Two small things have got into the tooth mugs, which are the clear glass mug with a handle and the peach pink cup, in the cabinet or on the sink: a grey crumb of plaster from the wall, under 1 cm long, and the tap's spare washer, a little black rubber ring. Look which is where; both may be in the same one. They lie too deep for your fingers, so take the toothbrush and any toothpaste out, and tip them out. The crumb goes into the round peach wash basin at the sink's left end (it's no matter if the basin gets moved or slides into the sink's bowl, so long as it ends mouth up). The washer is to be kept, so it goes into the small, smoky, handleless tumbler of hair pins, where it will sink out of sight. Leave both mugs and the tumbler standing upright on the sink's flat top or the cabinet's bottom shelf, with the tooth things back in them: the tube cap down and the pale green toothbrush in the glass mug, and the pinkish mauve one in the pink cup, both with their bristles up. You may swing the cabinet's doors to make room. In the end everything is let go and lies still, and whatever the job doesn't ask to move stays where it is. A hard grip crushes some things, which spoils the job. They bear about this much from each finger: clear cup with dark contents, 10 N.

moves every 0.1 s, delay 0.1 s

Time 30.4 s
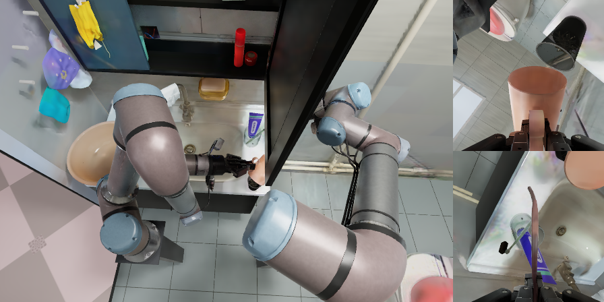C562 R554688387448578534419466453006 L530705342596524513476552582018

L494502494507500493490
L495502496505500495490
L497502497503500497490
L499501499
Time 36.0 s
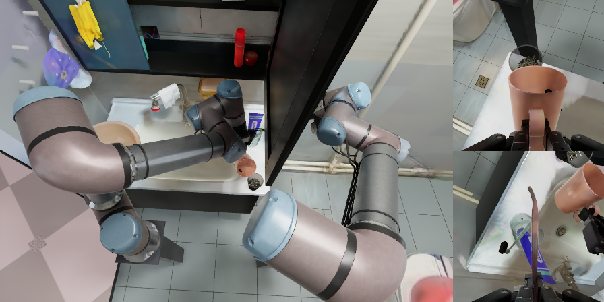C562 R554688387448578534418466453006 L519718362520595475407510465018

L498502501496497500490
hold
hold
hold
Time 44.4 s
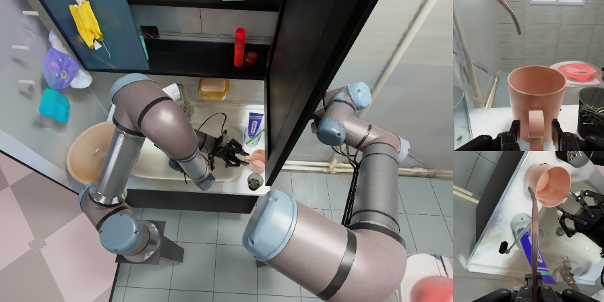C562 R554688387448578534418466453006 L528735362587547486486497401040

L472465514501499507500
L481455524503497516500
L491448532504495524500
L505445538506494531500
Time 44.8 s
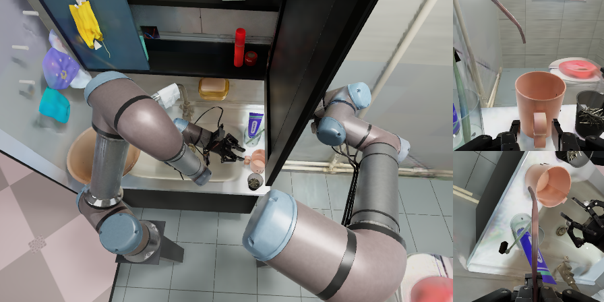C562 R554688387448578534418466453006 L523727366583554488488497401041

L516443541507493536500
L516455531506494530500
L512466521504496522500
L506478511503498513500
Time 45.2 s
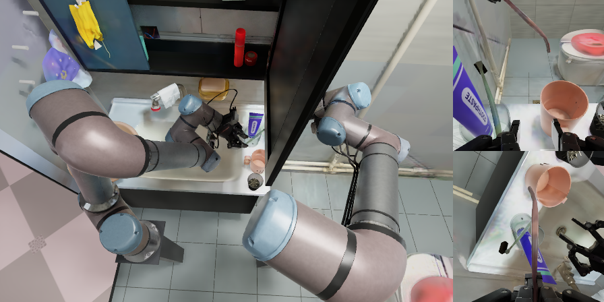C562 R554688387448578534418466453006 L527715376566575495494499400041

L503488506501499507500
L502493503501499503500
L501496502
L501498501
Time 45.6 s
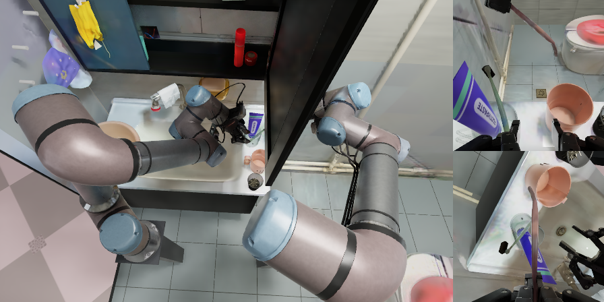C562 R554688387448578534418466453006 L527713377561579497495500400041

hold
hold
hold
hold
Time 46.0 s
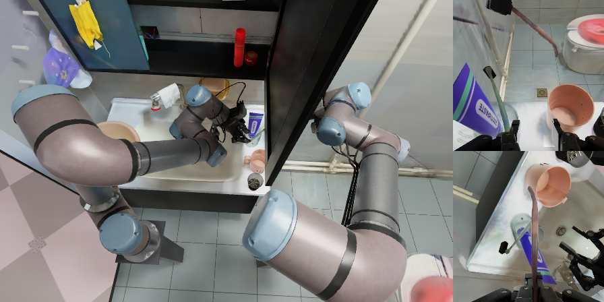C562 R554688387448578534418466453006 L527712377561579497495500400041

L496496508500498491500
L493492517500495483500
L489486532500491470500
L487481544500487460500
L489476551500487453500
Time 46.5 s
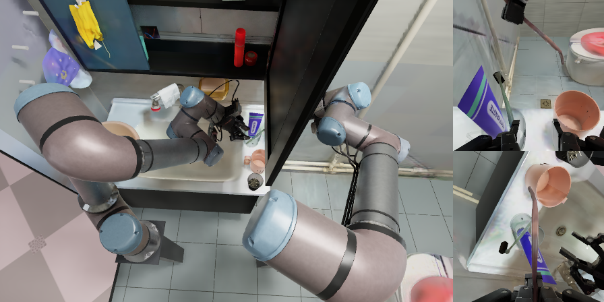C562 R554688387448578534419466453006 L527710381571570500499501400041

L492472554500489450500
L495476543500493457500
L498479533501498466500
L498489517501500480500
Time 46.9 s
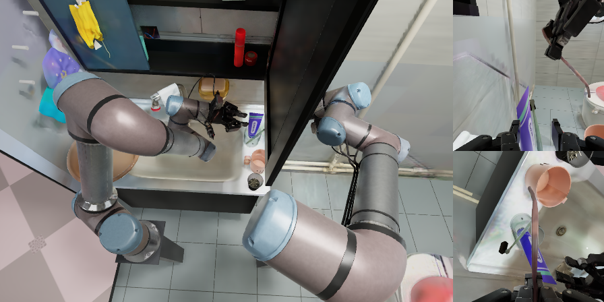C562 R554688387448578534419466453006 L526702395594534509510500401041

L498496507501501491500
L499500501500501497500
L499502500
L499502500
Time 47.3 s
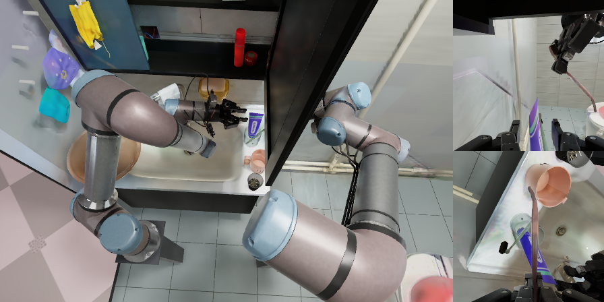C562 R554688387448578534419466453006 L525701397596526509509500400041

L499502500
L499502500
L499502500
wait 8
L507501500
L514503501
L523506502499500500500
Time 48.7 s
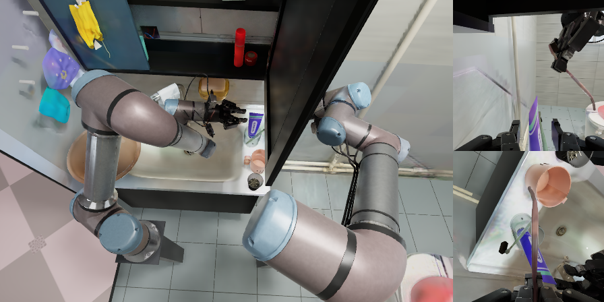C562 R554688387448578534418466453006 L526702397596526508509499400041

L531507502
L535508503
L537509503
L534508502
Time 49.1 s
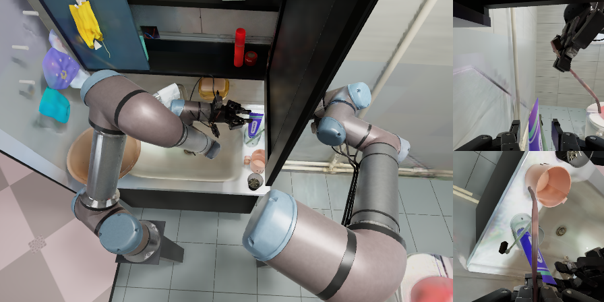C562 R554688387448578534418466453006 L533704397596526508509498400041

L529507502
L520504501
L512502501
L507500501500499500460
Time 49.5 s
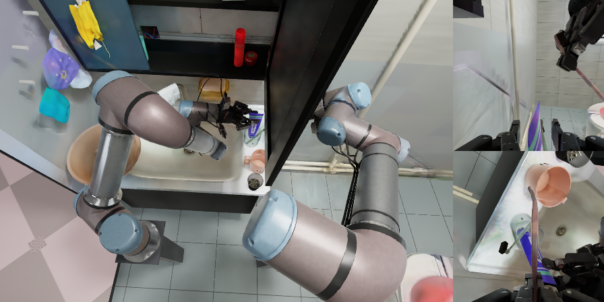C562 R554688387448578534418466453006 L539705398596526508509498400041

L504500500500499500460
L502499500500500500460
hold
L501500500500500499472
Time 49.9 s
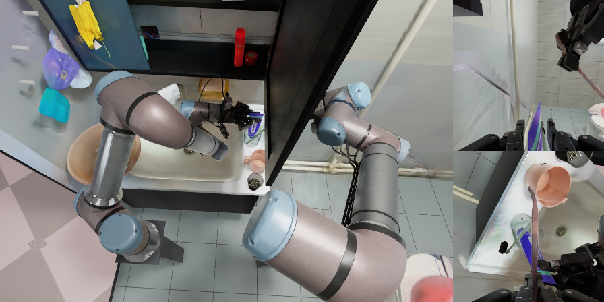C562 R554688387448578534418466453006 L540705398596526509509498400015

L501500500500500500486
L501500500500500500489
L500500500500500500489
L500500500500500500489
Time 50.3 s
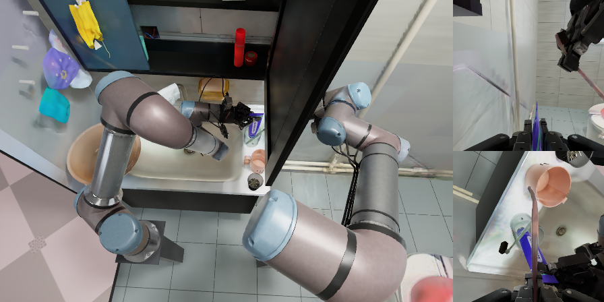C562 R554688387448578534418466453006 L540705398596526509509498400012

hold
L500490500
L499480499
L500462498
L499446496
L500435494
L499428493
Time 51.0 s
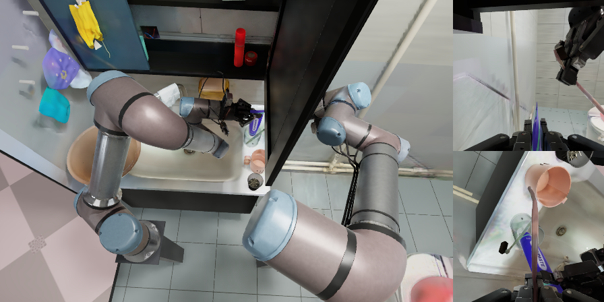C562 R554688387448578534418466453006 L540696398596526508509498400012

L500435486500499500490
L500444480500497500490
L502462462501495499490
L503476447501492499490
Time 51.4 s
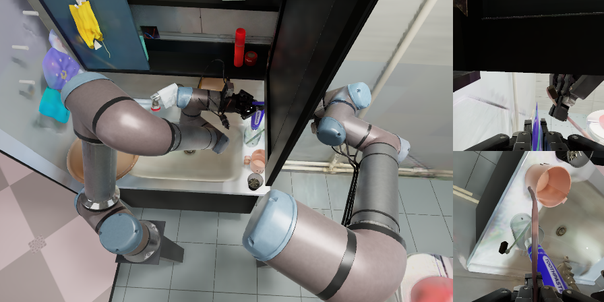C562 R554688387448578534418466453006 L540681394596526510511498401012

L505488430501490499490
L505496418502489499490
L505500418501489499490
L503501421501489499490
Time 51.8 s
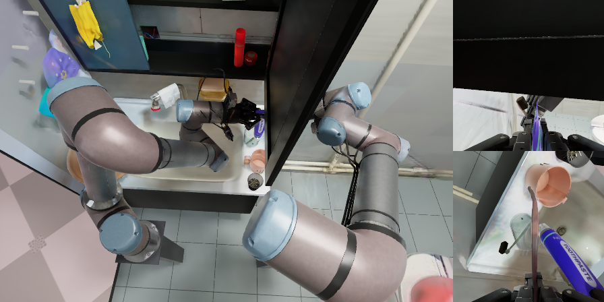C562 R554688387448578534418466453006 L543679377595526518519499402012

L501501442501492499490
L500501462501494499490
L499501479501497499490
L499500490
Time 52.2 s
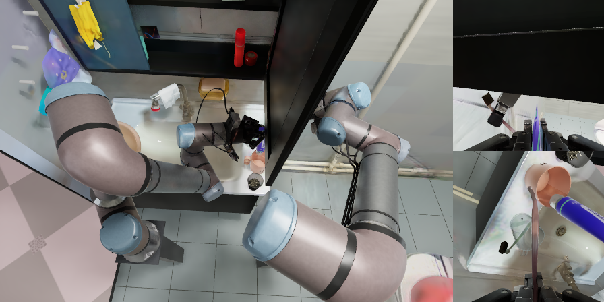C562 R554688387448578534418466453006 L543679364594525524525500403012

L499500495
L499500498
hold
hold
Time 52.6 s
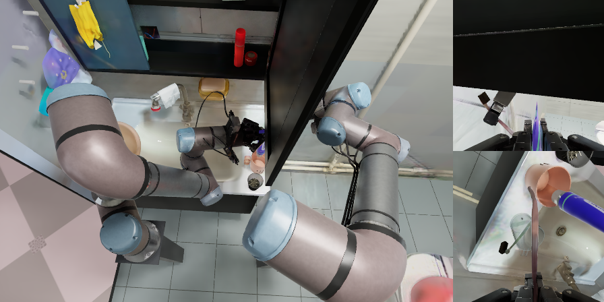C562 R554688387448578534418466453006 L543679362594524525525500403012

hold
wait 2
L500508500
L500517500
L500531500
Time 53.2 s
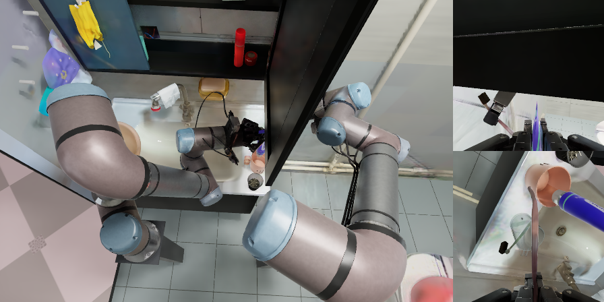C562 R554688387448578534418466453006 L543680362594524525526500403012

L500543500
L500552500499500500490
L500557500
L500556500
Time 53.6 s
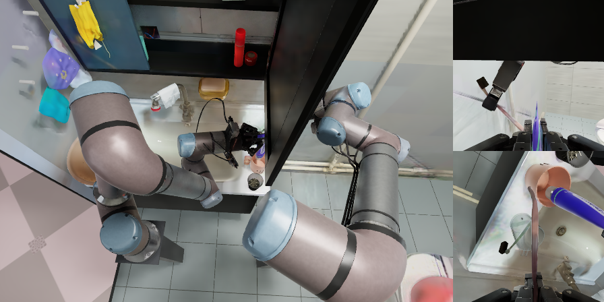C562 R554688387448578534418466453006 L543690362594524525526500403012

L500553500
L499544500
L499536500
L499525500
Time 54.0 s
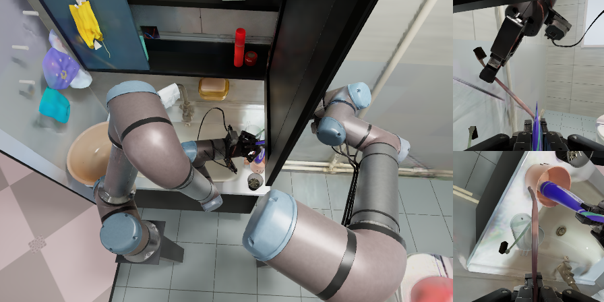C562 R554688387448578534418466453006 L543702362594524525526500403012

L500516500
L500509500
L500504500
L500502500499499500527
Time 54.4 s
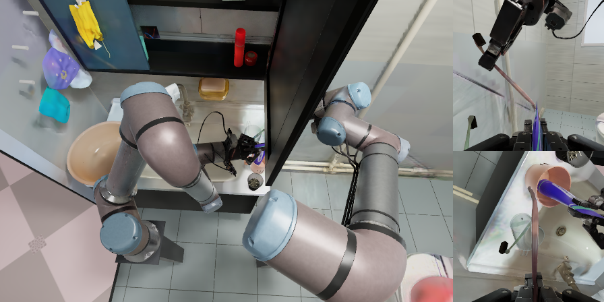C562 R554688387448578534418466453006 L543705362594524525526500403012

L501501500499499500527
L501500501500499500527
L501500500500500500527
L500500500500500500520
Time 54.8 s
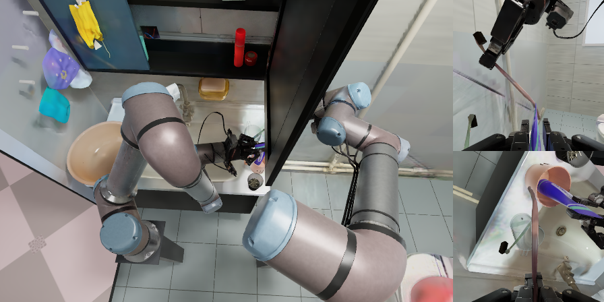C562 R554688387448578534418466453006 L543706362594524525526499404034

L500499500500500500505
hold
hold
hold
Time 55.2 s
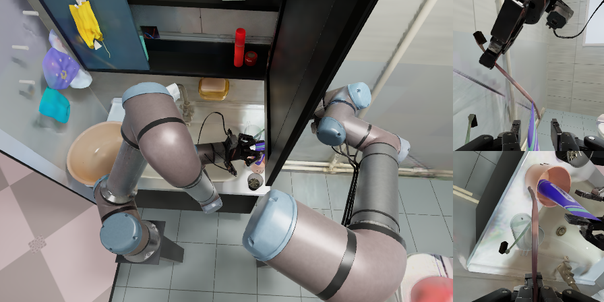C562 R554688387448578534418466453006 L543705362594524525526499404039

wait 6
L488498497
L476495494
L458491491
L445488489500501501500
L442493495501505504500
L443499502501509507500
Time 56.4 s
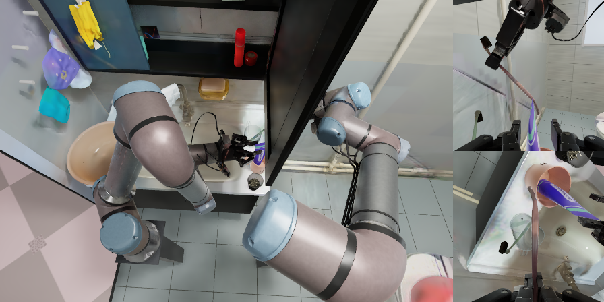C562 R554688387448578534418466453006 L533703360594525525526499403039

L461517522502517515488
L478533540503524521488
L496547559504530527488
L507556571504534531490
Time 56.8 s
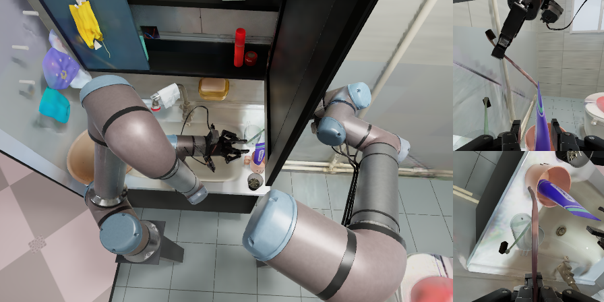C562 R554688387448578534418466453006 L525709366592538512511504401030

L510553570503533529500
L510549566503531527500
L507536549502523520500
L504524532501516513500
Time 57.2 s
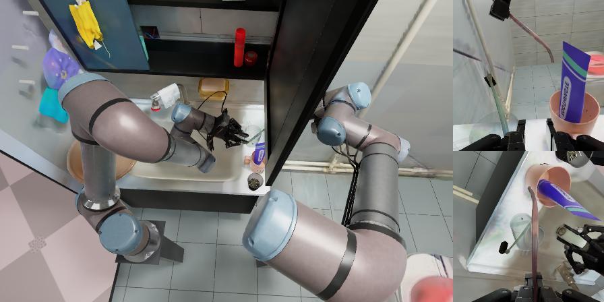C562 R554688387448578534418466453006 L527721382581558491485507401027

L501513518500509507500
L500506509500505503500
L500503504
L500502502
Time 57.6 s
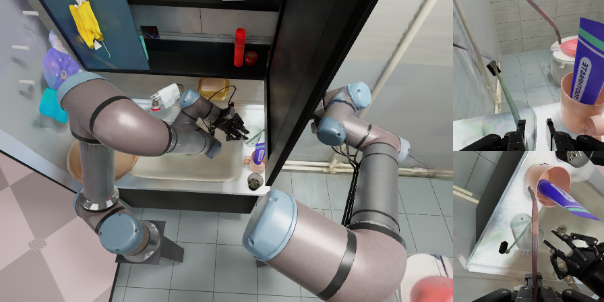C562 R554688387448578534418466453006 L528724386576563485477506403027

hold
hold
hold
hold
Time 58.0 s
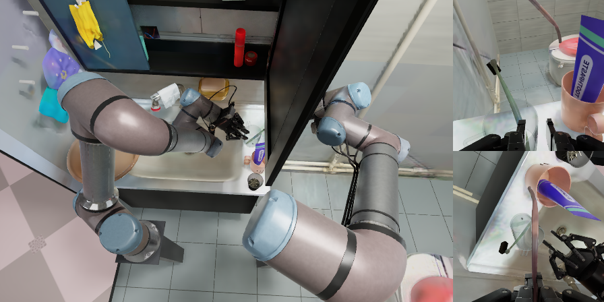C562 R554688387448578534418466453006 L528724386576563485476506403027

hold
hold
hold
hold
hold
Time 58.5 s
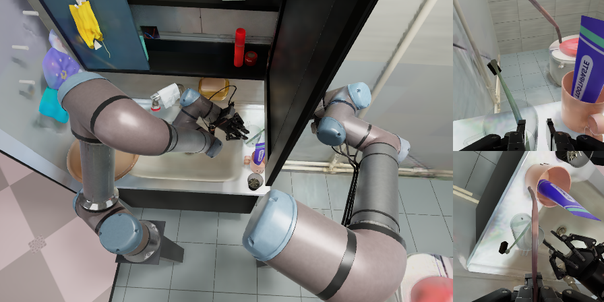C562 R554688387448578534418466453006 L528724386576563485476506403027

hold
R496501491506492500495 L505504499
R492501482511485500495 L510508498
R485502467520473499495 L517514496
R479502455526464499495 L522519495
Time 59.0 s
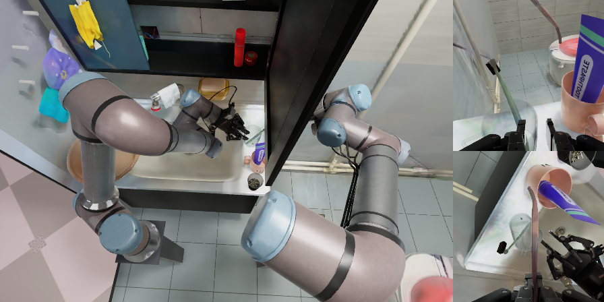C562 R553689384445576534423469445006 L529725386576563485476506403027

R474503446532456499495 L524520495
R471503440536451498495 L524520495
R470503438537450499495 L518514497
R470503436538449499495 L512509498
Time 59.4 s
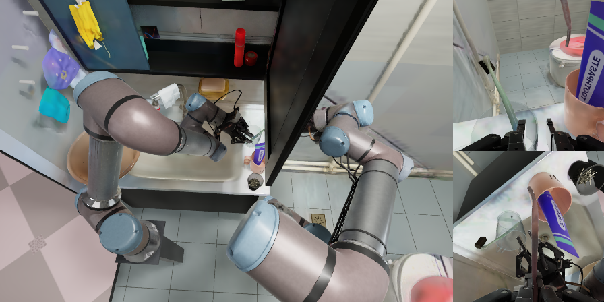C562 R547689372434568531448487416006 L534730384576563485476506403027

R469503436538449499495 L507505499500500500474
R467503436537450499495 L504502500500500500474
R465505441532457499495 L502501500500500500474
R464507447527464499495
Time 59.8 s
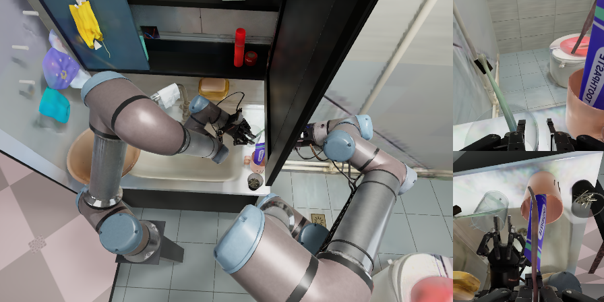C562 R541690357424561521485514402006 L536731384576563485476506403016

R467514461518476500495 L500500501500500500485
R471521474510487500495 L500500500500500500491
R481532486504494500495 L499498500500500500491
R490542495 L499496500500500500491
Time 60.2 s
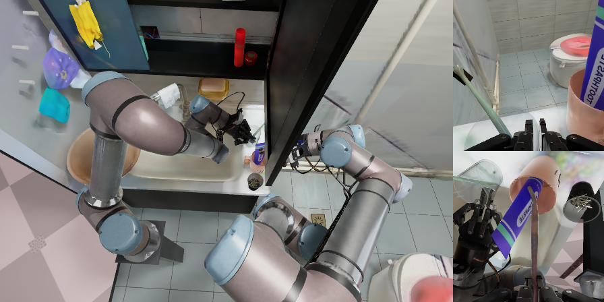C562 R533694348420559515503528404006 L536731384576563485476506403010

R498549501 L499495500
R504554503 L499494500
R505552504 L499494500
R505549503 L500495500
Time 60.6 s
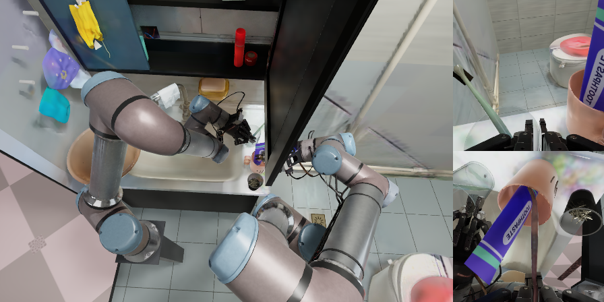C562 R533704349421559514504528404006 L536731384576563485476505403010

R504540502 L500497500
R503531501 L500497500
R501520500 L500498500
R501510500
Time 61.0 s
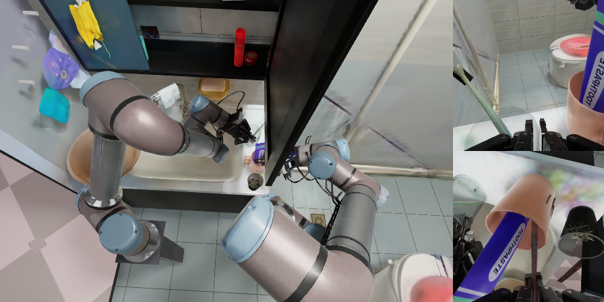C562 R534714349420559514504528404006 L536730384576563485476506403010

R500505500500501500523
R500502500500501500523
R500501500500501500523
R500500500500500500523
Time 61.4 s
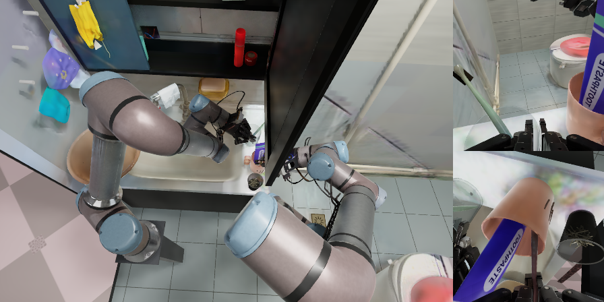C562 R534716349421559515503528404014 L536730384576563485476506403010

R500500500500500500514
hold
hold
hold
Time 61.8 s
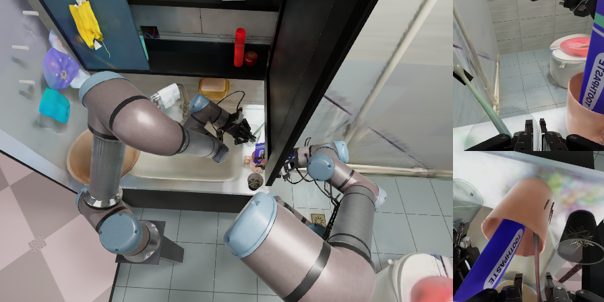C562 R534716349421559515503528404029 L536730384576563485476506403010

R510494498499502498500 L501499499500501500491
R519487496498503495500 L503497497500502501491
R532480497495508493500 L508496493500505501491
R541475499492512490500 L512494489500507501491
R542478508486521491511 L516494486500510501491
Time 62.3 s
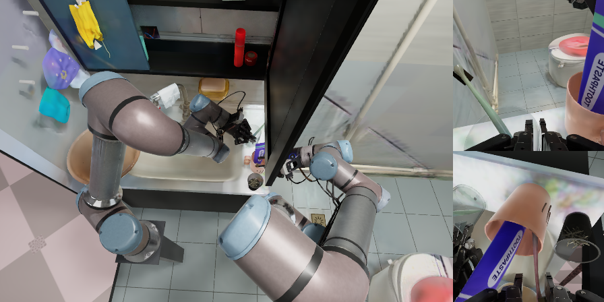C562 R538714349423562516501527404028 L537730383576563484475505403010

R541482516481529493511 L519496484500511501491
R535489526477537496511 L517497485500510501491
R530494534474542498511 L515498487500509501491
R527497538473545500500 L510498492500506501491
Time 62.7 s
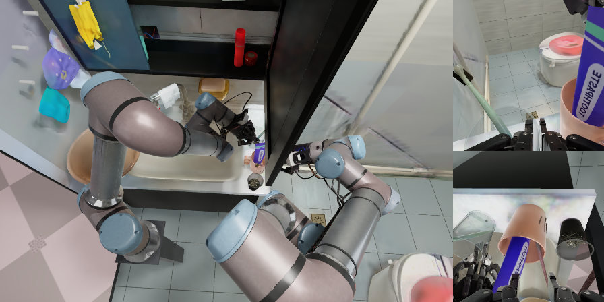C562 R548709353433570524477510403040 L541729380573564477466505406010

R525498540472546501500 L506498496500503500491
R523499540473546502500 L503498498
R522499540473546502500 L502498499
R517500539475547505500 L501498500
